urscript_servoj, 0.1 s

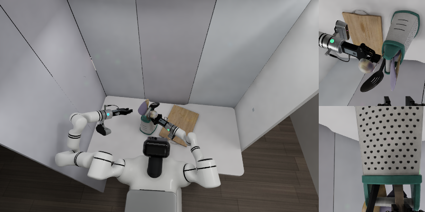R joints 18 121 -104 -67 -61 -38 252, 434 57 235, 54 84 -6, -84 54 -1, 15. L joints -11 -77 61 113 85 81 -6, 380 196 378, 56 -62 -55, 45 78 -43, 31. Camera -186 -24 1324, 54 2 -84, 7 -100 2
servoj([0.3172, 2.1201, -1.8202, -1.1619, -1.0636, -0.6652, 4.4023]) # right
rq_move(194) # right
servoj([-0.1862, -1.3376, 1.0724, 1.9658, 1.4918, 1.4222, -0.1067]) # left
rq_move(128) # left

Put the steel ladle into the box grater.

servoj([0.3263, 2.1428, -1.7914, -1.0963, -1.0416, -0.7066, 4.3434]) # right
rq_move(255) # right
rq_move(122) # left
